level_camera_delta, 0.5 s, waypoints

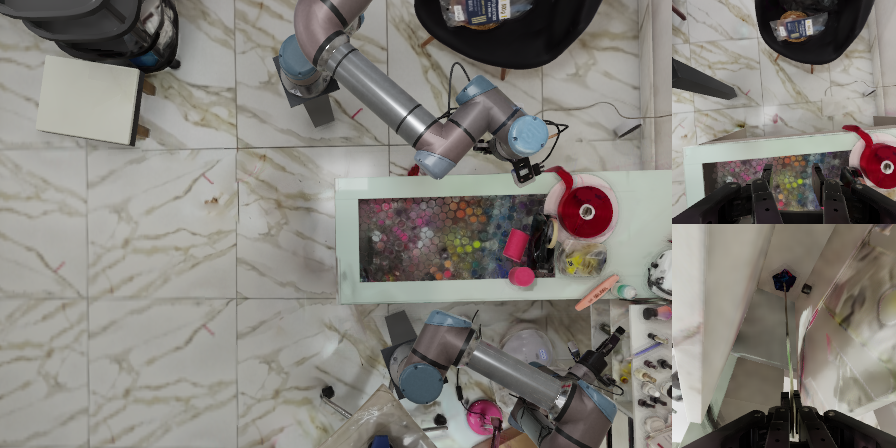R 828 2082 -364, 69 23 69, 6 93 -37, 6. L 332 1579 160, 0 100 0, 100 0 -7, 43. Camera 1981, -4 100 -1, 100 4 0

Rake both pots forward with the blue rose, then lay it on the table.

R499505501495500503494 L500500500500500500501
